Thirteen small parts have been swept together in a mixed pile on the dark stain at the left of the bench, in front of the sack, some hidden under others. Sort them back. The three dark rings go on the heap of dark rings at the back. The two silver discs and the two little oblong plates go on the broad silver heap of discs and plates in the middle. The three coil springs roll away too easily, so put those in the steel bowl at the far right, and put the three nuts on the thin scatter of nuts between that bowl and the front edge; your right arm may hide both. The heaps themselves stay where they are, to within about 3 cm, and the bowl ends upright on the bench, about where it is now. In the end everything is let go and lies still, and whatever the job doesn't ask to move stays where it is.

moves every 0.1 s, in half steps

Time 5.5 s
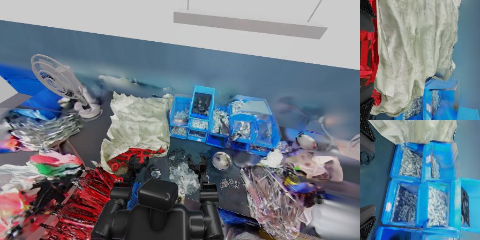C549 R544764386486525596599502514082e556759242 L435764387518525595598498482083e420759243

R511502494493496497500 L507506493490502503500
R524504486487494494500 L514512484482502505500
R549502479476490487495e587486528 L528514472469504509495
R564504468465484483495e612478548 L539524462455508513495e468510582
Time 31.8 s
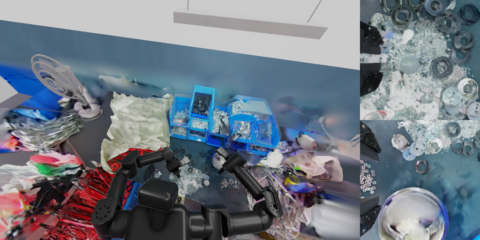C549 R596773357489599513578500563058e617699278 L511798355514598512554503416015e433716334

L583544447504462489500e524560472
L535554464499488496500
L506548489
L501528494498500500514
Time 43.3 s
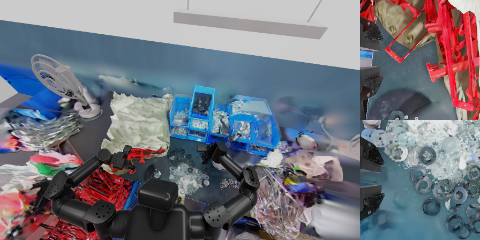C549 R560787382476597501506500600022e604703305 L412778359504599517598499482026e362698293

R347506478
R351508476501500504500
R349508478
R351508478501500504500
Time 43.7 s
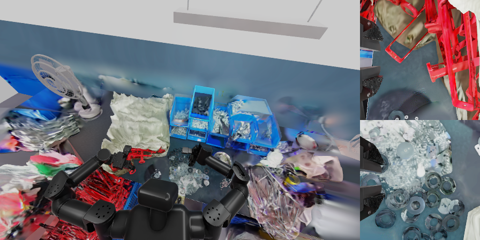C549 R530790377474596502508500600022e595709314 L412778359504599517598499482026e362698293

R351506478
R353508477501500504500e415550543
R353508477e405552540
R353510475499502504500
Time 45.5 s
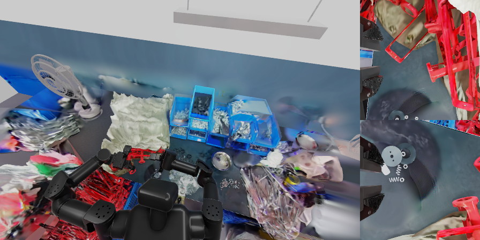C549 R470798368469595502510501600022e551727326 L412778359504599517598499482026e362698293

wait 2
R490518503502506500500
R481534505502512500500
R479544495498510500500
R486544498498508500500
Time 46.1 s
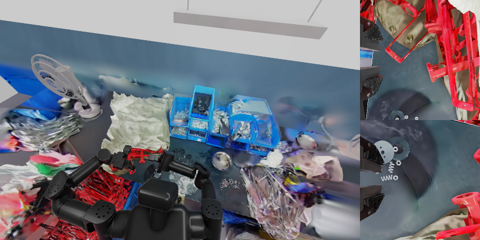C549 R466804369470595506516499599022e547730324 L412778359504599517598499482026e362698293

R492532499
R494522499e492498501
R498508500498500500494e497490507
R503500504500498498494
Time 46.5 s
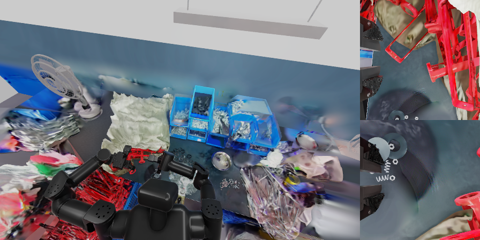C549 R465808369470595505517500599019e545731324 L412778359504599517598499482026e362698293

R502498502500498498486
R500500498500500500489
R500500498500500500493
hold
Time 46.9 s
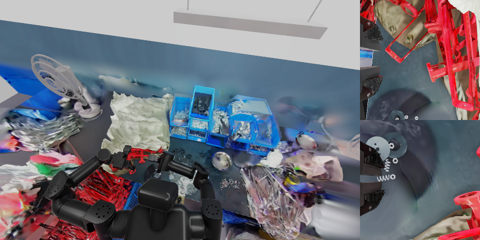C549 R465808370470595505517500599010e545730324 L412778359504599517598499482026e362698293

R502484498
R502466498
R498450502e509470519
R498444502e509464523
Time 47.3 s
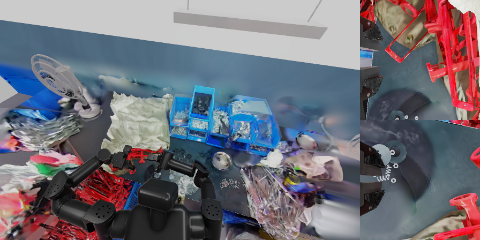C549 R465801368470595504517501599010e546728326 L412778359504599517598499482026e362698293

R503462510
R501486506
hold
hold
hold
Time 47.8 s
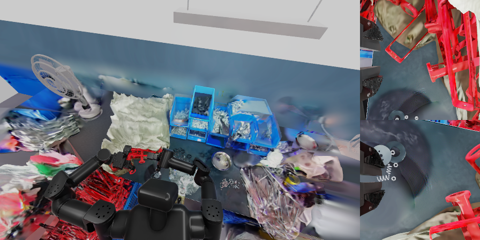C549 R465798369470595505517500599010e547725328 L412778359504599517598499482026e362698293

R519498503500504500490
R535496503500506500490
R568494506500512498504
R588492505498514498500
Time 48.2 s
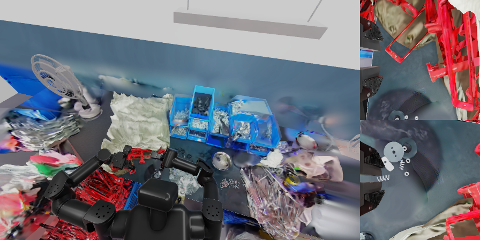C549 R475797370471596506523500597010e554726326 L412778359504599517598499482026e362698293

R613488512498518500490
R625486510500520500490
R633486511500522498504
R629486509498522498500e593480470
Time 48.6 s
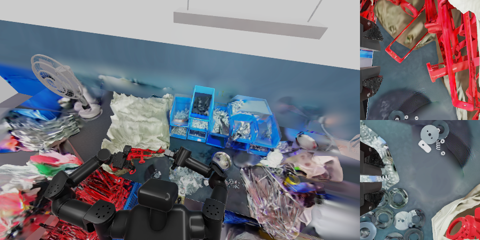C549 R501795372474596509537501593010e572725321 L412778359504599517598499482026e362698293

R631484511498522498490e590472468
R634480519502522498490
R630482517502522498504
R629488509498522498500
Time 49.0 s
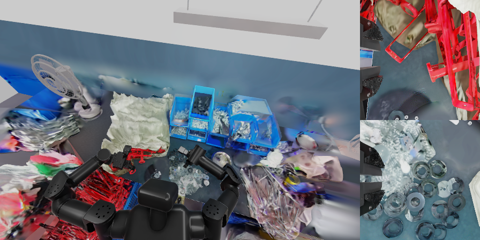C549 R529792375478597513551501586010e589720313 L412778359504599517598499482026e362698293

R631486511498522500490
R633486513498522498490
R633488513498522498504e559452459
R633486513500522498500e553452460
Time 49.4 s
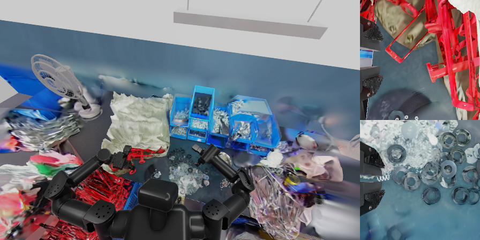C549 R556789377480597514564502577010e601712305 L412778359504599517598499482026e362698293

R642484517501524496490
R635486512500522498490
R635486512498522498504
R637486512497524496500
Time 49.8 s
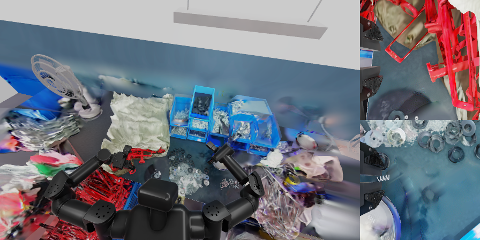C549 R584786380484597516575501566010e608705298 L412778359504599517598499482026e362698293

R633490513499524496490
R631492513500522498490
R600512509498516498504
R572532506498512498500
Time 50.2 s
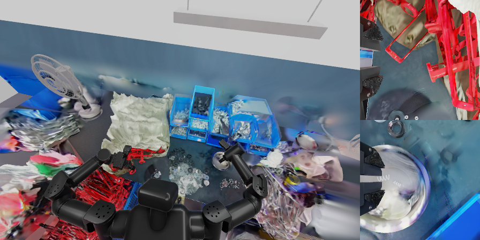C549 R607786383488598518583500555010e610703296 L412778359504599517598499482026e362698293

R533552501498506500500
R516562498500502500490
R503566495
R501564496498500500504
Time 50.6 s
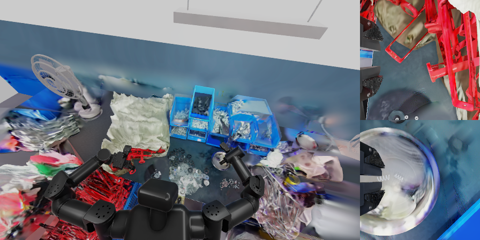C549 R610798383489598518584500554010e608707297 L412778359504599517598499482026e362698293

R500552498
R500542498
R502522498500502500514
R500508498500500500511
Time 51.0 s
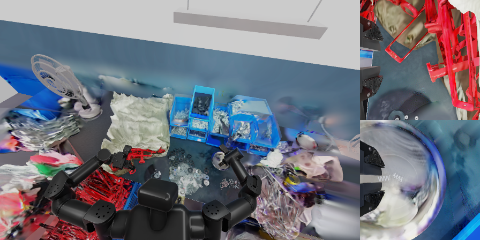C549 R610804383489598517585500553015e607710299 L412778359504599517598499482026e362698293

R500502500500500500508
hold
hold
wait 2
R498474498500504500500
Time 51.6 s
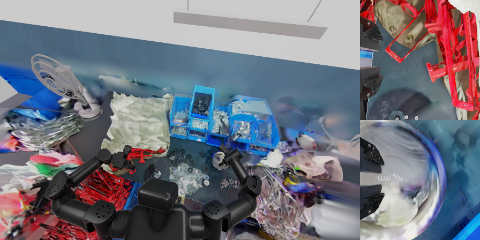C549 R610804382489598517585500553020e607709298 L412778359504599517598499482026e362698293

R498448500500506500500
R489406506504514499500
R474382502504520501500
R423416497506518501500
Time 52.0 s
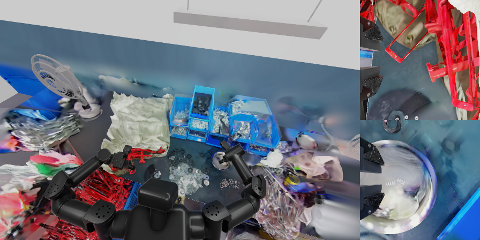C549 R606787381491598519591500542020e609705297 L412778359504599517598499482026e362698293

R379462492506518499500
R349498480502516502500
R356502483503518504500
R358504481502524500500
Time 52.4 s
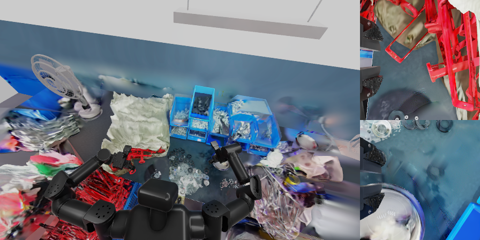C549 R583786379493597522594499533020e605712299 L412778359504599517598499482026e362698293

R328506473502526500500e472542514
R305506468502528502500e471542512
R296508458498532500500e464548515
R292514446494534499500e455554521
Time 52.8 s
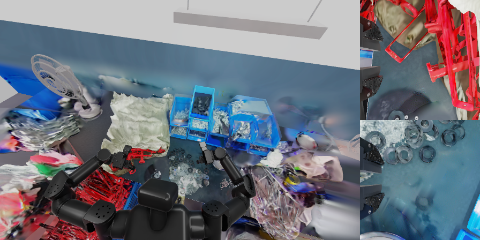C549 R554786378495596528598499519020e600719302 L412778359504599517598499482026e362698293

R301518441492530499500e443556527
R320520446494522499500
R349514464500518500500
R356510473502516502500
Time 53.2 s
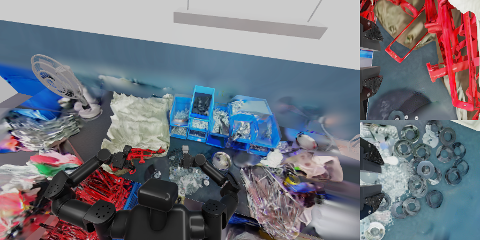C549 R520789370501596527600499500020e586729309 L412778359504599517598499482026e362698293

R356510473500516502500e438486562
R359508476502516500500e429462579
R361508478504516497500
R363510476504516497500
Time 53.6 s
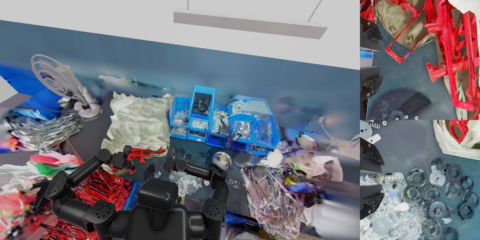C549 R490791365503596527599501487020e569726322 L412778359504599517598499482026e362698293

R365512478502516498500
R374514480502516498500e369472544
R376516484504518497500e364478526
R418528494504512497500
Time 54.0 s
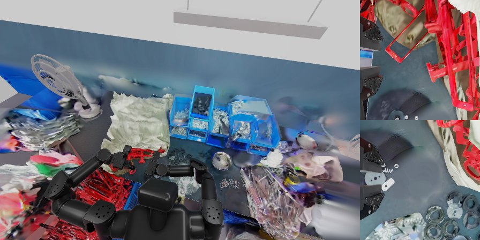C549 R463794361506596528597501475020e545722329 L412778359504599517598499482026e362698293

R459540496502506498500
R494530503500506498500
R498512498e490492503
Re497488507
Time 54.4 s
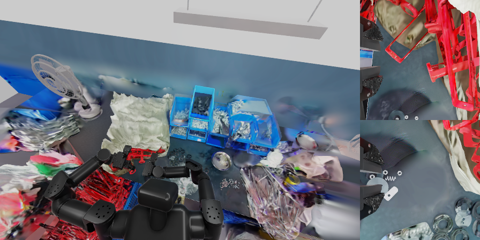C549 R460799361507596528596501473020e539723329 L412778359504599517598499482026e362698293

hold
hold
hold
R499516508500502498500
R503534520500504498500
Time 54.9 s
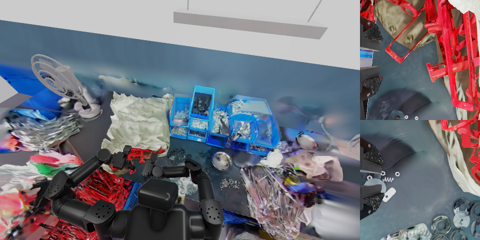C549 R460800362508596528596501472020e538722329 L412778359504599517598499482026e362698293

R507544519500506498500
R510544515
R505532507e494500499
R505520505e498502498
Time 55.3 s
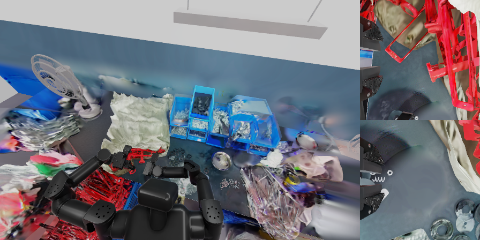C549 R461807365509596528595500470020e536724328 L412778359504599517598499482026e362698293

R503508504500500500494
R502504500498502500494e500496502
R504502499500502500488e501490506
R502500502502500500491
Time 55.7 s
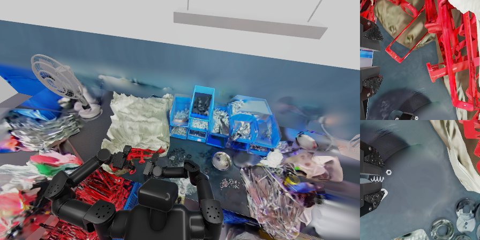C549 R461808365509596528595500469011e536724328 L412778359504599517598499482026e362698293

R500500500500500500494
hold
R502484500
R502466500
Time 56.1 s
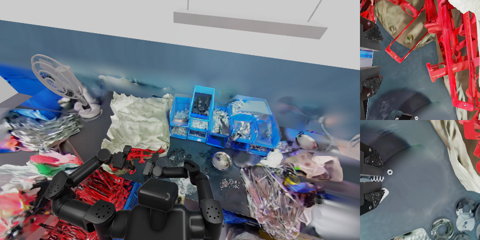C549 R461806365509596528595500470010e536723328 L412778359504599517598499482026e362698293

R501448504
R501444504e507458521
R498464502e505466518
R501486506
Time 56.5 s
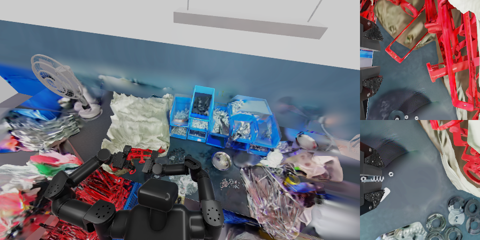C549 R460798365509596528595500469010e537718331 L412778359504599517598499482026e362698293

hold
hold
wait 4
R517498504500498500500
R533496505500496500500
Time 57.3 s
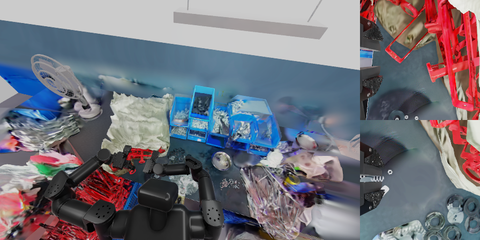C549 R463798365509596528595500470010e541717331 L412778359504599517598499482026e362698293

R570494512500490500500
R593490514498486500500e597464512
R622488518498486498500e616452505
R631482521500482498500
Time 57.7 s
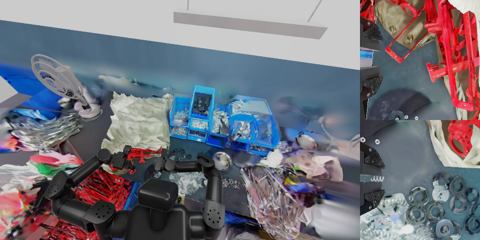C549 R484796369506596527598500479010e560711332 L412778359504599517598499482026e362699293

R638484520498482498500 L514506498500508502500
R636484520498484500500 L528510498498518502500
R634484521498484500500 L558520495494532503500
R636486520498484498500 L574526497495540505500
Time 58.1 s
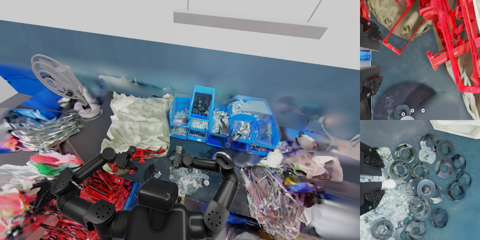C549 R512793373502597526600500491010e584702325 L420781359504599514594501467026e366701299

R637484522498484498500 L590532495495550505528
R641484524498484498500e576476442 L594534494493554505528
R643484525500484498500e566482442 L598534494493554505522
R639486524498486500500 L598532496493554507509
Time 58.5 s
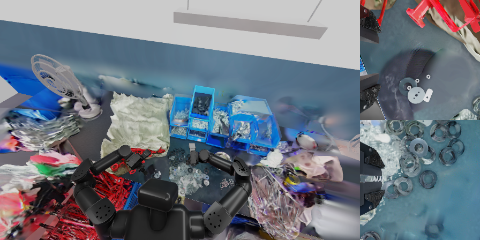C549 R540791377499597524600500505010e599696314 L438788357504600508575502434052e380707315

R639486524498486500500 L598532494493554507500
R644484529500486498500 L600532493493554505500
R645486525498486498500 L592538494493550505500e592492561
R643484523498486498500 L583540498495548507500e587478554
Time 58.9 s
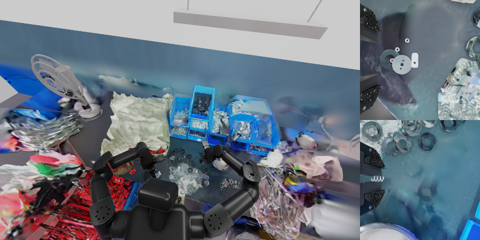C549 R568788381496597523598500517010e605691307 L458795356502600500546499411054e397710327

R645484525498488498500e512496484 L547538503499530506500
R643482525498488498500e507500491 L525536502501514504500
R637486522498488500500 L504524499
R634488519496486501500 L503510495e501474510
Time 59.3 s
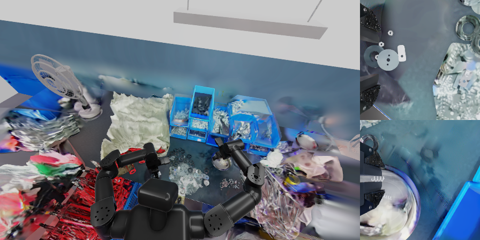C549 R597785386494598521596500529010e606690305 L463801356500600500537500407054e405709331

R607508514498490500500 Le498462510
R578528511498494498500 L494498503
R543550502
R522562499
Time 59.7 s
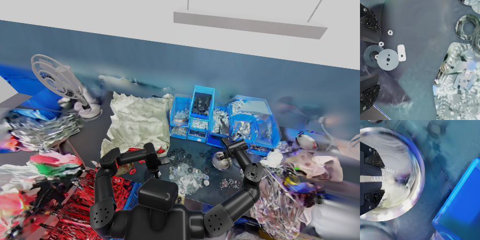C549 R611791389493598520594500533009e605691307 L463801356500600500536500407054e405705332

R508568497 Le501464508
R503570495 Le501456510
R501558496e491536505 L494498503
R503546495e492532503
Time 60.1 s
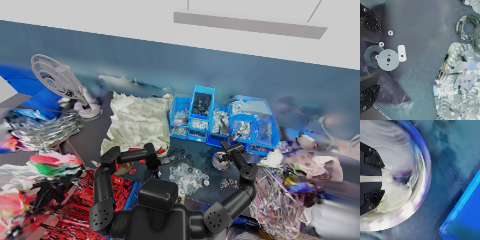C549 R612803389494598519594500533009e602697309 L462801356500600500536500407054e405701333

R498524498500500502512
R498508498500500500512 Le505464507
R502500500500500500510 Le503464508
L493500505
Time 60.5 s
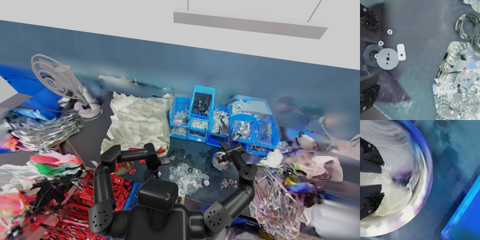C549 R611804388493598520594500533020e602699310 L463801356500600500536500407054e406697334

hold
hold
hold
hold
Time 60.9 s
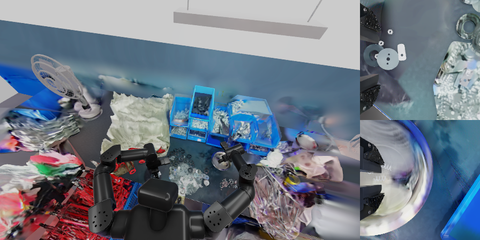C549 R611804389493598520594500533020e602699310 L463801356500600500536500407054e405697334

hold
hold
hold
hold
R500472500
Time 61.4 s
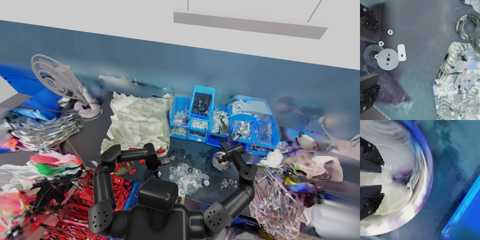C549 R612804388493598519594500533020e603698309 L462801356500600500536500407054e405697334

R500444500
R499400504
R495376507
R494392511
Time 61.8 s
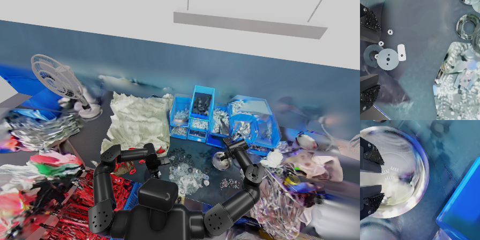C549 R612786388493598519594500533020e606691306 L463801356500600500536500407054e406697334

R493422509
R496462501
R500486502
hold
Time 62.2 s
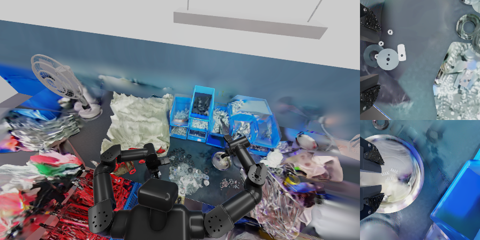C549 R612779388493598519594500533020e606688305 L463801356500600500536500407054e406697334

hold
hold
L516514516500490500490
L533528530500482500490
L534540527500482500492
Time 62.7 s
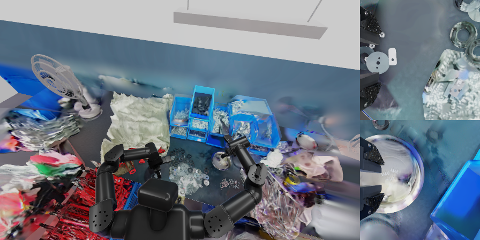C549 R612779388493598519594500533020e606688305 L466804360500600500544500410046e410699335

L528544522500486500500
L514538510500492500500
L502528500
L497514496498500500495
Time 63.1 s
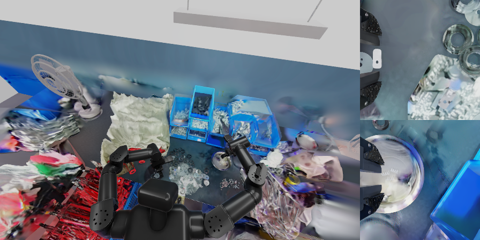C549 R612779388493598519594500533020e606687305 L469810362500600500548500412044e415703336

L498504498498500500495
L498502498500500500484
L498502498500500500485
L498502498500500500488e500492502
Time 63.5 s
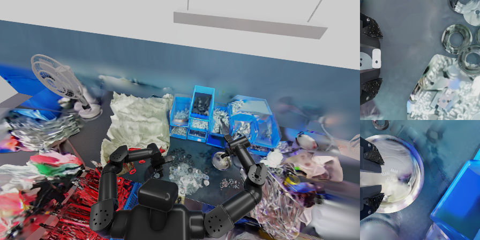C549 R612779388493598519594500533020e606687305 L470810362501600500548500412033e415702336

L495504497500500500494e502492502
L495488497500500502495
L495470497498500502495
L496452503500500500495
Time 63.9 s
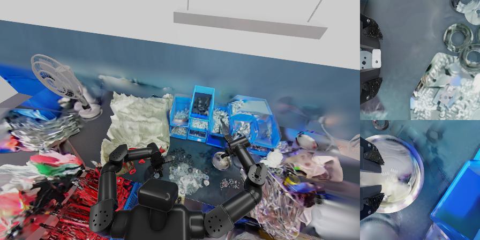C549 R612779388493598519594500533020e606687305 L469806361500600500548500412032e414699336

L499444506502500500505
L499464504
L501486504
hold
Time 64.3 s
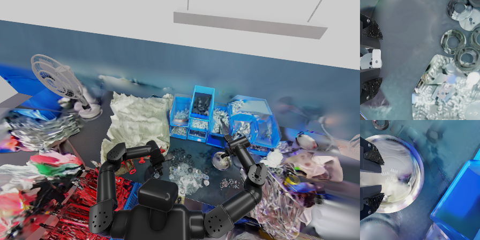C549 R612779388493598519594500533020e606687305 L469801362500600500548500412032e413696337

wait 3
L519500495502500498500
L541498490503500495500
L579498476507504491500
L603496469510506486500
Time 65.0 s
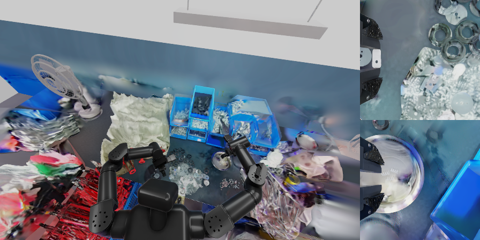C549 R612779388493598519594500533020e606687305 L479800360504600505547503412032e417697337

L621496460510506484500
L627496459510506486500
L633496456512506484500
L633496458512506484500e560550493
